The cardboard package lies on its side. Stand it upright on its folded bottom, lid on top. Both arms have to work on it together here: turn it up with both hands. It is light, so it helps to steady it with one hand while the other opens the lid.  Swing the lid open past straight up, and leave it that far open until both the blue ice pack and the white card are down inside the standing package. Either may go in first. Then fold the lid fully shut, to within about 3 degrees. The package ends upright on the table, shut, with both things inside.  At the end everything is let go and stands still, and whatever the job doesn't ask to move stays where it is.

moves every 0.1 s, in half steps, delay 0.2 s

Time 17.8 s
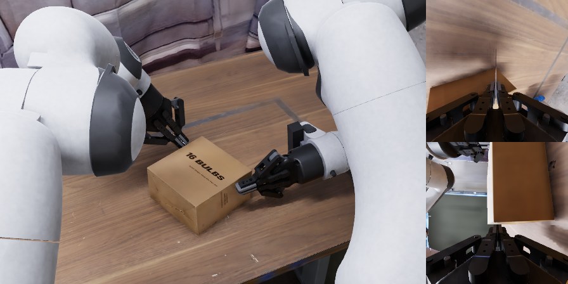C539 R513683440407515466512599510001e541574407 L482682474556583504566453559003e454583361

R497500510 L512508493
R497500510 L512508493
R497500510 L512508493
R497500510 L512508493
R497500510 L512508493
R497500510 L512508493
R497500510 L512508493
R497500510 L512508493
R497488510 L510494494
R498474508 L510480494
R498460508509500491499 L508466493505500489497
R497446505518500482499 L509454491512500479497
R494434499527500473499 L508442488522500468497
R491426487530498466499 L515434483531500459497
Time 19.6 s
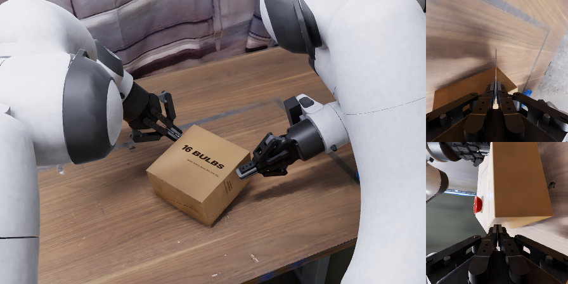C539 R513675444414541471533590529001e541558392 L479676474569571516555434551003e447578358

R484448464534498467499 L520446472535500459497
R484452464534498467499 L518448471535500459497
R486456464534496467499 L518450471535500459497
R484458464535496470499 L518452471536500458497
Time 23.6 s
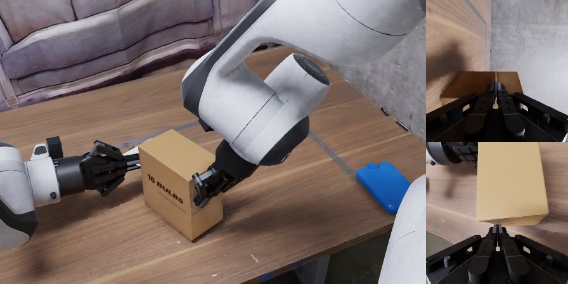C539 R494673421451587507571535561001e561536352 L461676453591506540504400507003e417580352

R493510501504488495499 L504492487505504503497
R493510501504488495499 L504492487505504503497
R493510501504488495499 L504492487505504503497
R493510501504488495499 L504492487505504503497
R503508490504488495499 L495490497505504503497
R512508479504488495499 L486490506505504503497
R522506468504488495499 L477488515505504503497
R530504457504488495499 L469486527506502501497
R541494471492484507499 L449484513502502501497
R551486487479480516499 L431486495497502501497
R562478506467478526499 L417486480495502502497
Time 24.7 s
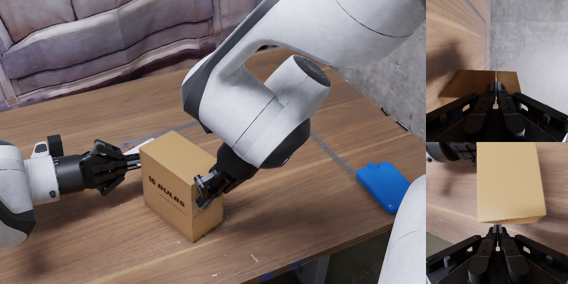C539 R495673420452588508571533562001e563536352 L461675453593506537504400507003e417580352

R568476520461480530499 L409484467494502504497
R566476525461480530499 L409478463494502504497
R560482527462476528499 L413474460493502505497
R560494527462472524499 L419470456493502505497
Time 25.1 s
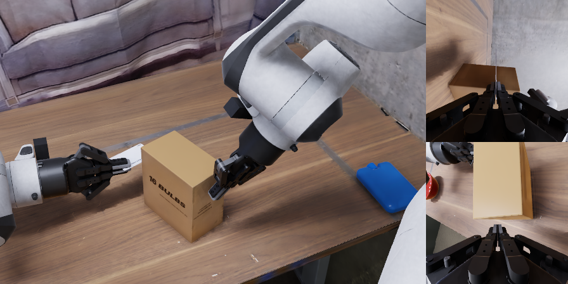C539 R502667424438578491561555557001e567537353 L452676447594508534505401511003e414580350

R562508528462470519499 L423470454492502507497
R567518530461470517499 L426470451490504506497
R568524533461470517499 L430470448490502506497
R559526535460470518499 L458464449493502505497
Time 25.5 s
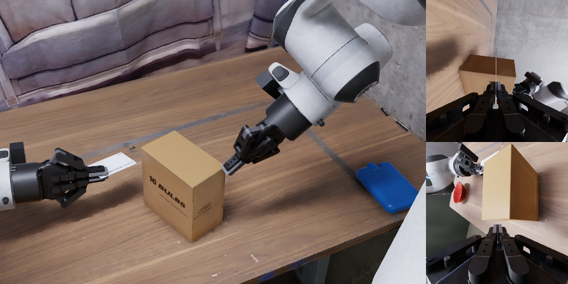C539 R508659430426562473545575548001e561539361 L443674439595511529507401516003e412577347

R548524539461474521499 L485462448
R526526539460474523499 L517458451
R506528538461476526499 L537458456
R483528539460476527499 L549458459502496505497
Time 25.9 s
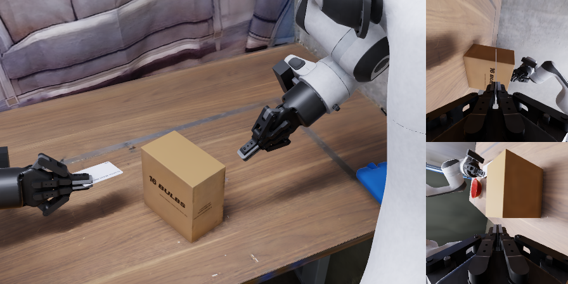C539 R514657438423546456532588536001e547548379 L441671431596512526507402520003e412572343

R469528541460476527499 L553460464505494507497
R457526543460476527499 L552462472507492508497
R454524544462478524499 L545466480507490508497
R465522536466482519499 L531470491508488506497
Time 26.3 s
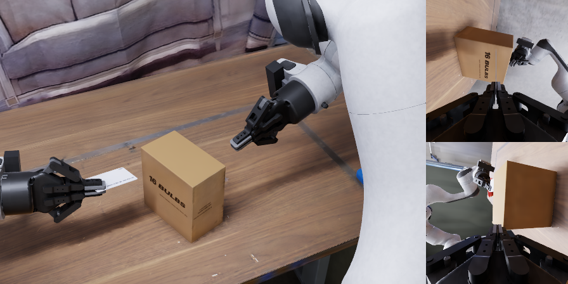C539 R508658445421525444515597521001e541562397 L450667423597512522507403522003e416566340

R473520527473484514499 L520476501508486506497
R481518520478488509499 L510480507508486506497
R486512515483490507499 L503482512508486506497
R490510511485492504499 L501484516508486506497
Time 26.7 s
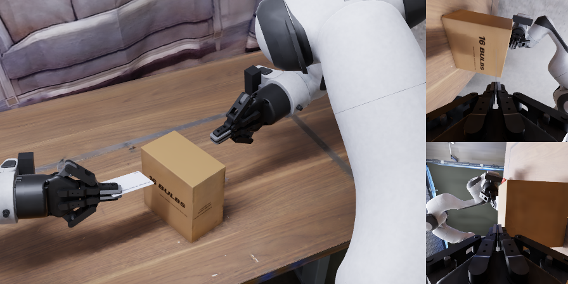C539 R500660451423511438506599510001e540574406 L457665418597512522508403522003e419561337

R495510506487492505499 L498484519508486506497
R501510503488492503499 L497484521508486506497
R503512499489492504499 L496486522508486506497
R504514500489492504499 L496486522508486506497
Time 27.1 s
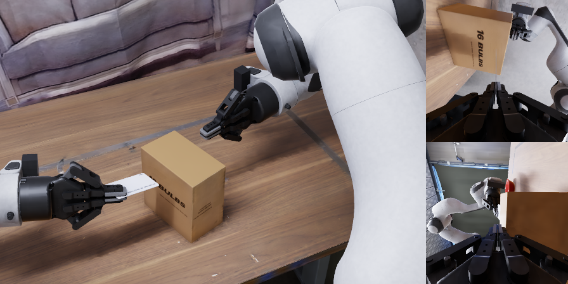C539 R495659455424505436502600506001e540580410 L459664416597513522508403522003e420559335

R504516500488494503499 L496486522509486504497
R505516498488494501499 L493486523509486504497
R510516494491494500499 L490486524508486506497
R516516490493494501499 L487488527508486506497
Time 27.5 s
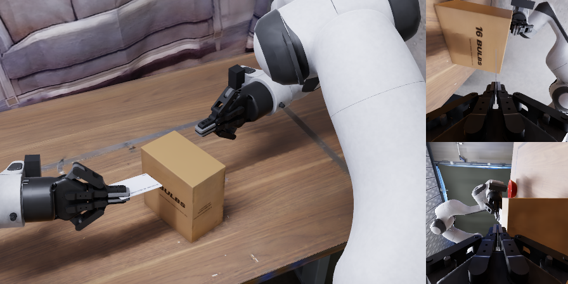C539 R493659457424502435500600503001e540582411 L461663415597512522507403522003e421558335

R517514488493494501499 L486488529510486507497
R520512487493494501499 L486488529510488507497
R520514487494496499499 L486488529508488506497
R517514488494496499499 L489490523506490505497
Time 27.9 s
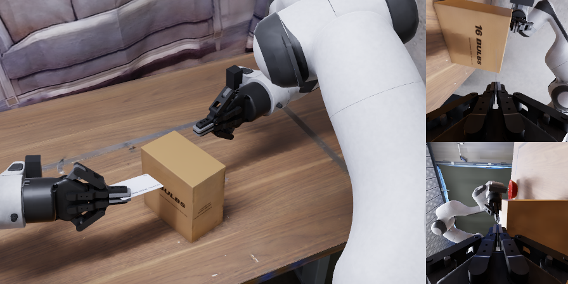C539 R492660457425501434500600502001e540584412 L461663416596513523508403521003e422557334

R513512491 L493492514505492503497
R510508494 L497496507
R506504496
R504500497
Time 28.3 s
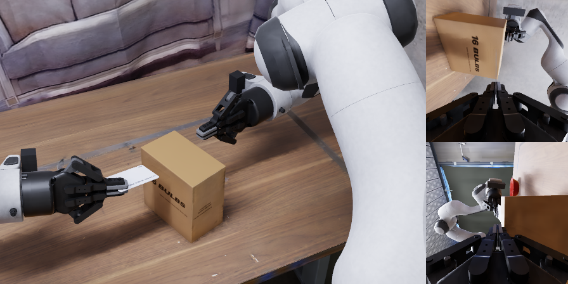C539 R494661456425498434499600499001e540585413 L459661419595514528509402519003e422556333

R502498496
R502498496
R500498496
R498498495
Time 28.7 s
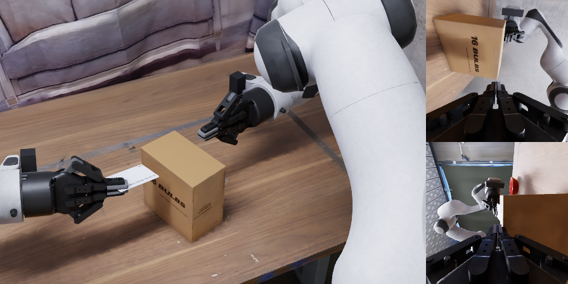C539 R495662456425499433499600499001e540586413 L459661418595514528509402518003e423556333

R497498496
R497498496
R497498496
hold
hold
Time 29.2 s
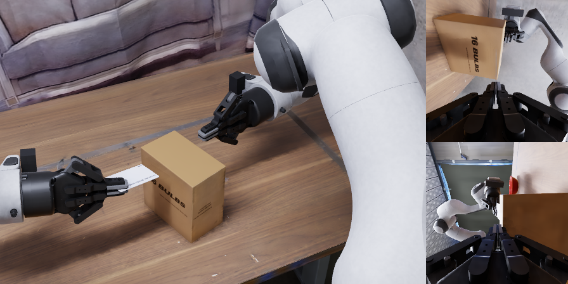C539 R495662456426500433500600499001e540586413 L459661418595514529509402518003e423556333

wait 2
R503502495500500500499 L501502503
R503508493500498500499 L505504503
R499510488 L507504503500498500497
R495510487 L512504503
R490510484 L514506503
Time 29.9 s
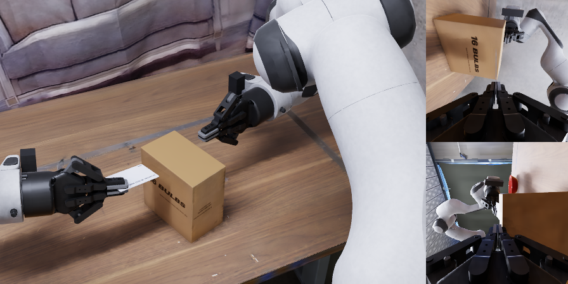C539 R495662455427500432501600499001e540586413 L459661419595514529509402518003e423556333

R486508482 L515508501500496500497
R483506481 L516508499
R482504482 L516508499
R485504486 L513506495
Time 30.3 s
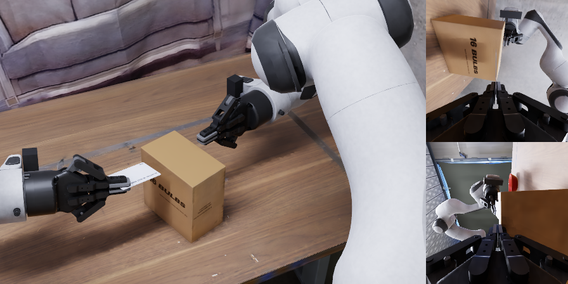C539 R494663453427499431501600498001e539586413 L461661420594514530508402519003e423556333

R486504489 L514504498499498502497
R484504488 L514504498
R487504489 L514504498
R488504492 L512502497
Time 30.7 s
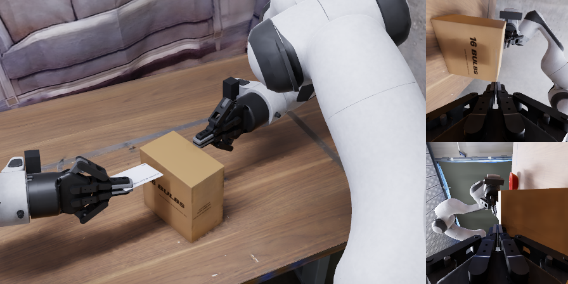C539 R492663451428499431501600498001e538585412 L461662420594513531508402519003e423556333

R492506494 L511502496
R493506497 L508500497
R495508497 L506500496
R495506497 L504498497
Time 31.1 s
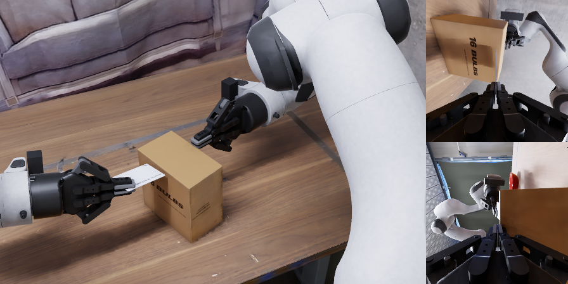C539 R492662451427499431501600498001e537584411 L462662420594514531508402519003e424556334

R495506497 L502496496
R495502497 L499496497
R496502498 L498496499
L498494499
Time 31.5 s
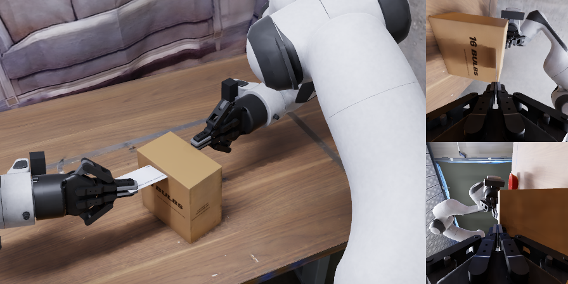C539 R491663450427500432501600500001e537583411 L463663419594514531508402519003e424556334

L497494501
L497494501
L499496502
hold
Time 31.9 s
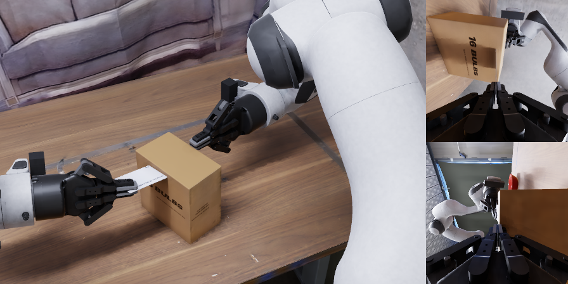C539 R491663450426500432500600500001e538583411 L463663419594514531508402519003e424556333

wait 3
R498502499
R495502496
R495502496
R495502496
R495502496
R495502496
R495502496
R495502496
R495502496
R495502496
R495502496
R495502496
R495502496
R495502496
R497502496
R495494496
R494484495
R492472494
R491462491
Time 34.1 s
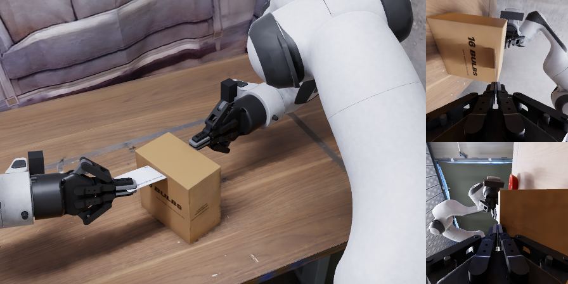C539 R491663450426500432500600500001e538582411 L463662419594514532509402519003e424555333

R487450489505498494499
R483444485510498489499
R478438481517498479499
R472432475519500474499
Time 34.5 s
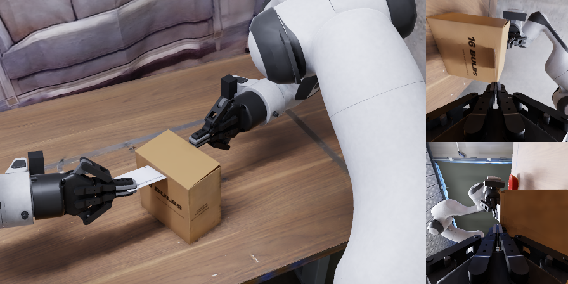C539 R490661450427503432501600502001e538579409 L463662419594514532508402519003e424555333

R467432468525500468499
R463434462526502466499
R458440458526502464499
R457448455526504464499
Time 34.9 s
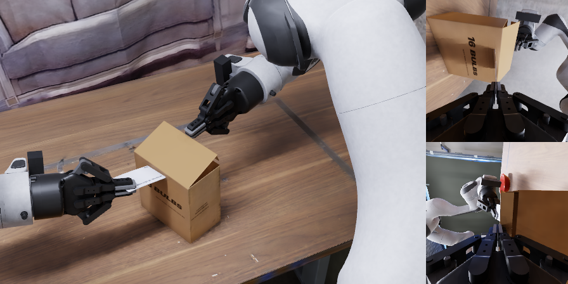C539 R488654449429521433513598516001e537568400 L463662419594514532508402519003e424555333

R456460454527504462499
R456470454530506461499
R455482456531506459499
R457490457531508459499
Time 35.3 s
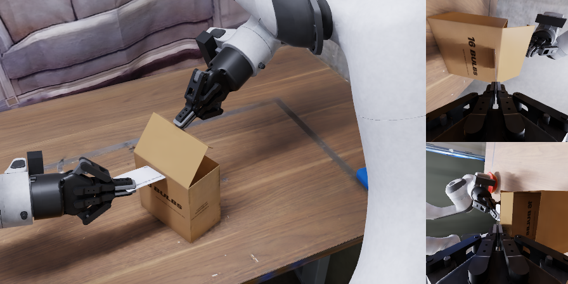C539 R483645443437548439532588535001e539552383 L463662419594514532508402519003e424555333

R459496460531508459499
R462504464533510460499
R466510470533510458499
R468514474533510458499
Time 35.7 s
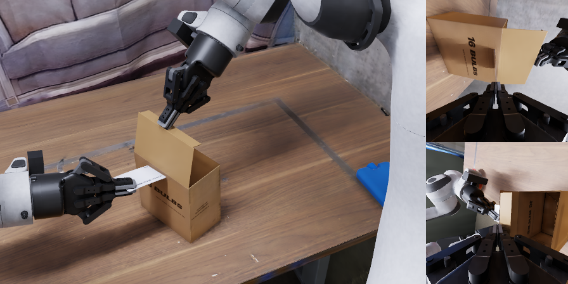C539 R476641437449570450548572551001e544543368 L463662420594515532509402519003e424555333

R472514475533510458499 L495504496
R475508479532512462499 L493504497
R476502482533514465499 L493504497
R477498482532514467499 L493504497
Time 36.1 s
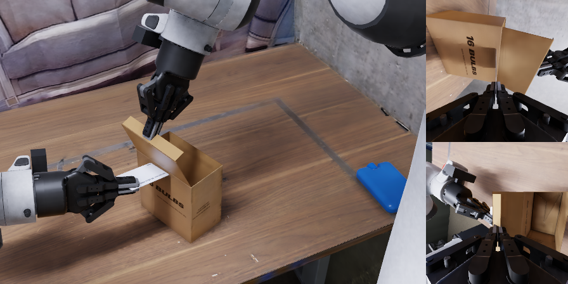C539 R471644431465586464559551563001e548539360 L464662420594514531509402519003e424555333

R486494491520514477499 L493504497
R487486494515514483499 L495504496
R493482501511516486499 L497502496
R497482505511516487499
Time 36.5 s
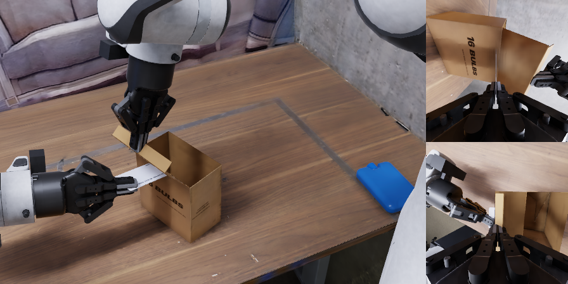C539 R466646426481596480565527571001e550538355 L463662420594515532509402519003e424555333

R497478505506516492499
R497474505502516496499 L502498496
R501472507498516499499 L502498496
R502470510497516501499
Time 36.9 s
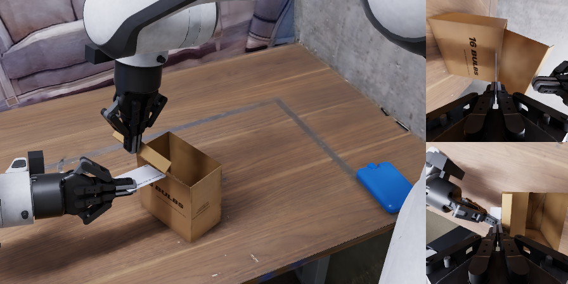C539 R464644425486598486566520572001e551538354 L463662420594515532509402519003e424555333

R502470510496516500499
R503474508496516498499
R505478509495516497499
R506482510495516497499
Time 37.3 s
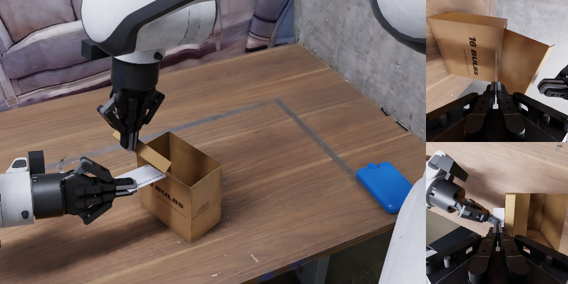C539 R464642424485598487566520572001e552537353 L463662419594514532509402519003e424555333

R508484511495516497499
R507486512495516497499
R507486512495516497499
R507486512495512497499
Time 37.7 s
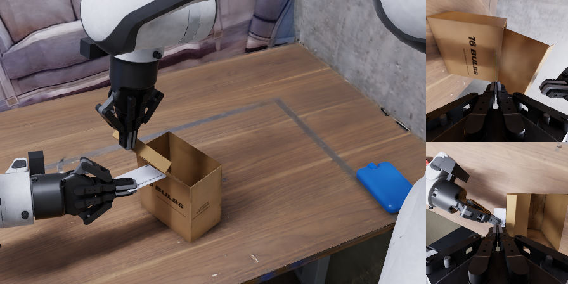C539 R463642424485598487567520571001e552537353 L463662419594514532508402519003e424555333

R506488514496508498499
R504492511
R499498506
hold
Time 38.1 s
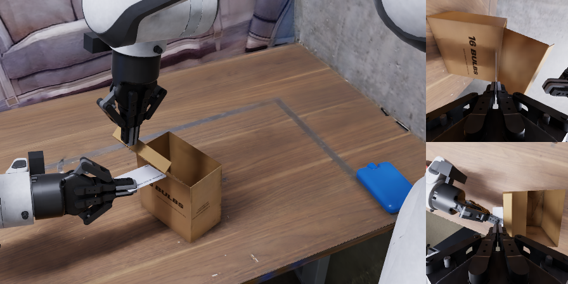C539 R464640425485598486571521568001e553537353 L463662419594514532508402519003e424555333

R496504498
R496504498
R496504498
R496504498
R496504498
R498504499
R497504501
R497504501
R499504502
R499504502
hold
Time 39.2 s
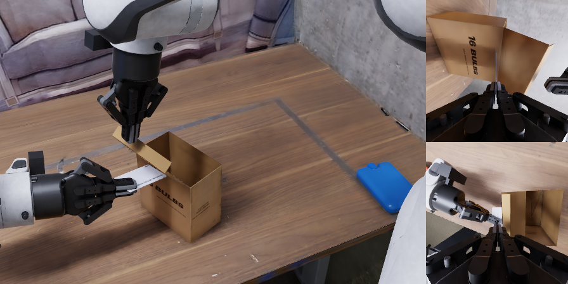C539 R465639425485598486571521567001e553537354 L463662419594514532508402519003e424555333

hold
hold
hold
hold
